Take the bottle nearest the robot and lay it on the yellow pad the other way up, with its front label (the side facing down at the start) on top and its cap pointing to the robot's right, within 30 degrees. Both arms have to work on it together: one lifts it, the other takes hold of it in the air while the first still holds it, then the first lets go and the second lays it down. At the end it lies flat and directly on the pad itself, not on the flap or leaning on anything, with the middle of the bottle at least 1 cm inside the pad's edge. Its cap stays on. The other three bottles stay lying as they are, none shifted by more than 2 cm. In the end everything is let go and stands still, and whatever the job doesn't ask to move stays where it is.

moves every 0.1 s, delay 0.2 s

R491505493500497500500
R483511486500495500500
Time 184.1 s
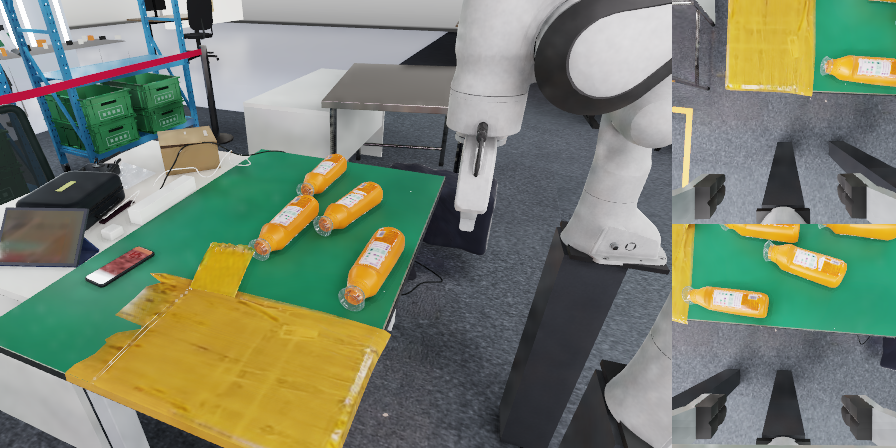C530 R583566494497600500529501596079e694482459 L548567376502600498532501595078e656481339

R472517478500491500500
R465523472500489499500
R460527469499488498500
R458528469498487498500
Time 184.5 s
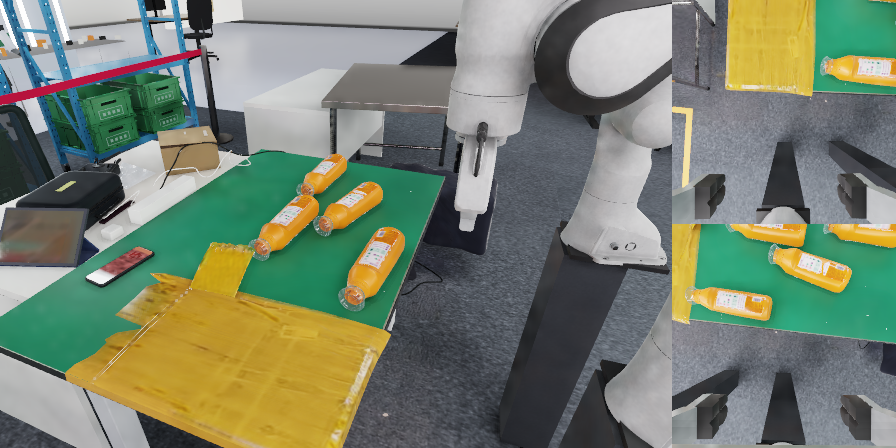C530 R579567490496600501525500597078e692481461 L548567376502600498532501595078e656481339

R457529470498487498500
R457529470498487498500
R457530470498486498500
R458530470498486498500
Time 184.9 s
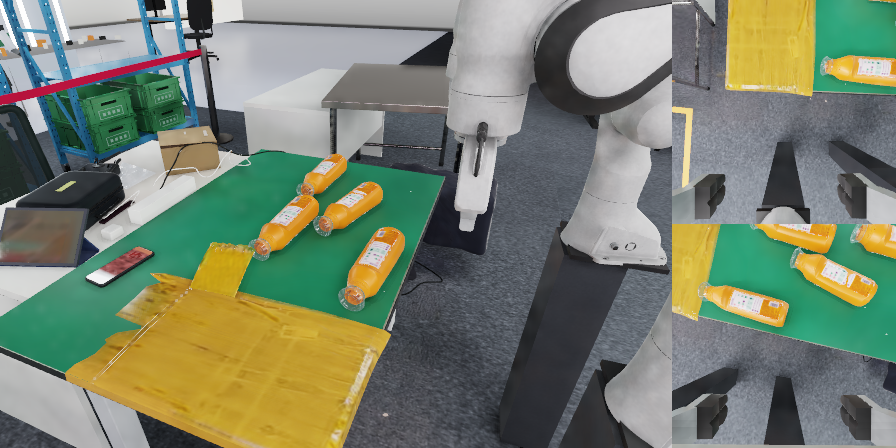C530 R569574482496600502513499599078e680477464 L548567376502600498532501595078e656481339

R458531470498486498500
R458531470498485498500
R458532470499485498500
R458532470499485498500
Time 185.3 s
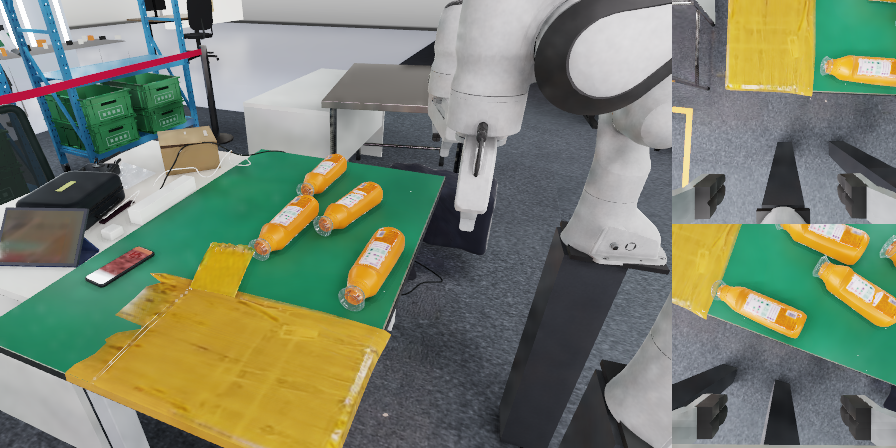C530 R559581474497600501500499600078e666475466 L548567376502600498532501595078e656481339

R458533470499484498500
R458534471499483498500
R458535472500483499500
R459536473500482499500
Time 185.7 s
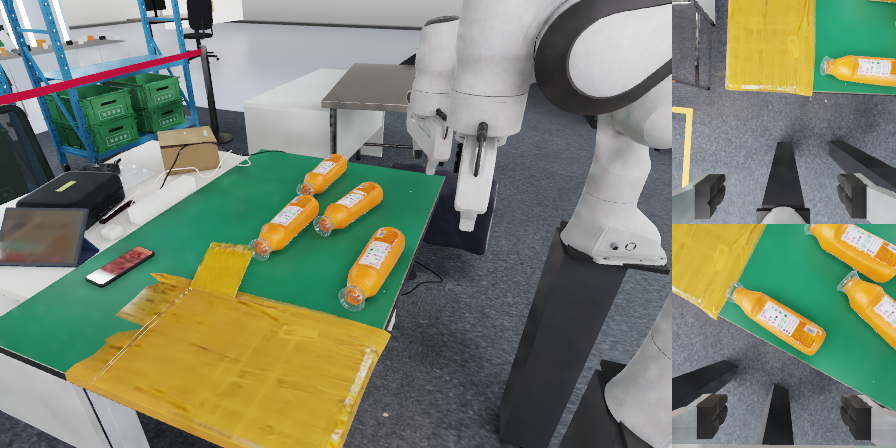C530 R549588465497600500486500599078e652476467 L548567376502600498532501595078e656481339

R459537474501481499500
R460537474501481499500
R460539474501480499500
R461540474500479499500
